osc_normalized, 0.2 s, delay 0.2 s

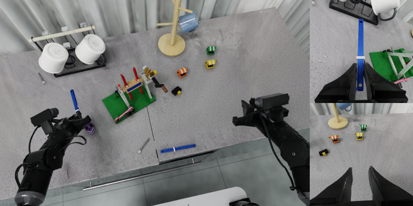R 327 -338 178, 82 1 -57, 0 -100 -1, 27. L 421 221 112, 74 -18 -65, 10 -92 37, 9. Camera 141 -2 759, 39 -7 -92, -20 -98 -1

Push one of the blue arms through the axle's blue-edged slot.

[0.000, 0.000, 0.000, 0.000, 0.000, 0.000, 0.45, -0.083, -0.101, 0.051, -0.149, -0.040, 0.028, 1.00]
